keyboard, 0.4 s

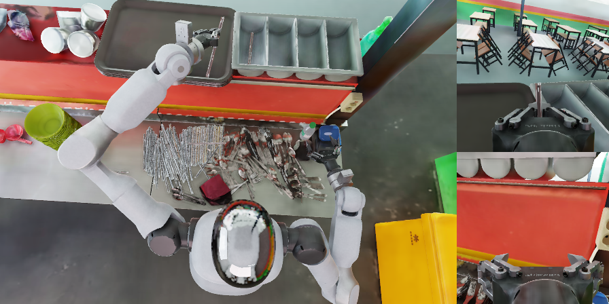R 397 1035 390, -21 25 95, 97 -3 23, 102. L -27 736 686, 41 43 80, 91 -18 -37, 8. Camera 1315, 1 95 30, 100 -1 0

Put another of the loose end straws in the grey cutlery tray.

L> d19 r4 w16 k1 x8
